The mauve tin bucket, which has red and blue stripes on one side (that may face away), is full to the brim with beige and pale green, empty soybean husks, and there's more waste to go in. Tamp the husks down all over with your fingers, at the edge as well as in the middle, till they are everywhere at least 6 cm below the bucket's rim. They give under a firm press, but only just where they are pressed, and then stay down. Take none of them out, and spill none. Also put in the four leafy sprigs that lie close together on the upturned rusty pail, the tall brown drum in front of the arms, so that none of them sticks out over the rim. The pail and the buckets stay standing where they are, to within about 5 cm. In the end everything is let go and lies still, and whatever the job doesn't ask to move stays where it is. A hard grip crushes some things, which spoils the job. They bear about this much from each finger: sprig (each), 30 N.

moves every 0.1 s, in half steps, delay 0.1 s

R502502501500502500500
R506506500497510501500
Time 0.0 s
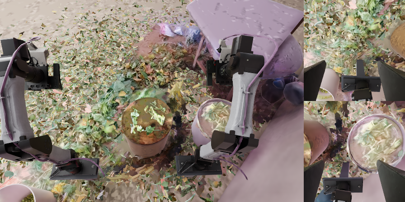C560 R570653367498586551600501503087 L391654360495586551600501507087

R515514500494522504500
R526524500491536505500
R537534500489552506500
R548538500488566508500
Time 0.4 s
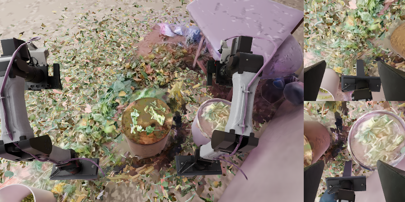C560 R572656366502588547600503491087 L391654360495586551600501507087

R556540501489576506500
R563544500490586504500
R566548497492592503500
R571548495494598500500
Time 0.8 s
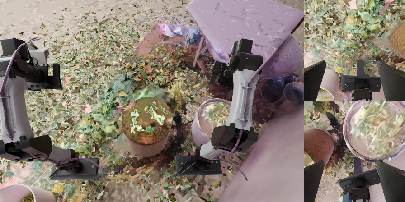C560 R580663366515592537589503455087 L391654360495586551600501507087

R573548491494602498500
R577548493498602495500
R578546489502602490500
R577544486503600486500
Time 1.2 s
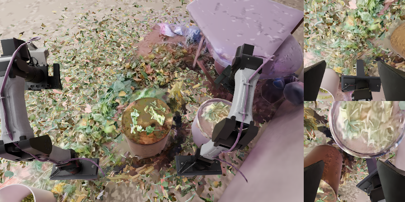C560 R590672364530593521558500419087 L391654360495586551600501507087

R574540483505594483500
R574536483506588481500
R570532481506580481500
R563526483507572479500
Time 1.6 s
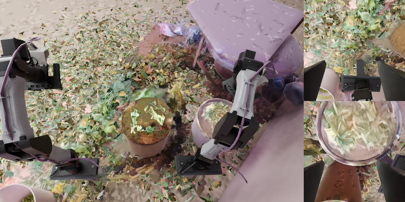C560 R599678361542591506519497402087 L391654360495586551600501507087

R556520484506560481500
R547514487505548483500
R538510492504536484500
R526506495503522488500
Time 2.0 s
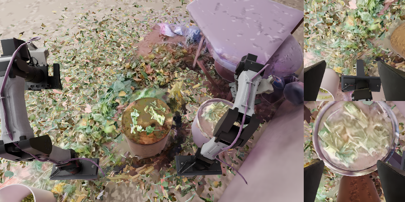C560 R604681360548588496495499400087 L391654360495586551600501507087

R520504498502514490500
R519502497501510492500
R517500496500508494500
R515500495500506494500
